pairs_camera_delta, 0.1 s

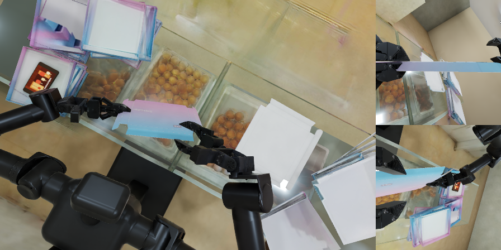R -25 27 883, -68 -34 65, 31 -94 -16, 52. L -258 -59 1103, 98 11 16, -16 91 39, 3. Camera 1325, 0 -4 -100

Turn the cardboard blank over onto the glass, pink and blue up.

R: position x=+13 y=+3 z=-5 rotation rx=+0.4 ry=+0.0 rz=+0.0 grip=+7 | L: position x=-3 y=+8 z=+6 rotation rx=+4.6 ry=+0.7 rz=-5.0 grip=-3
